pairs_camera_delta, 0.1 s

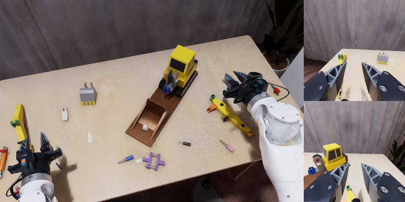R 280 -87 822, -28 -61 74, 96 -24 16, 31. L -366 120 743, -36 -62 69, 93 -31 20, 38. Camera 819, 0 -54 -84

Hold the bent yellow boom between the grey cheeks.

R: position x=+32 y=-5 z=+10 rotation rx=-3.6 ry=+1.5 rz=+2.6 grip=-1 | L: position x=-30 y=+8 z=+12 rotation rx=+0.0 ry=-0.6 rz=-0.8 grip=-1
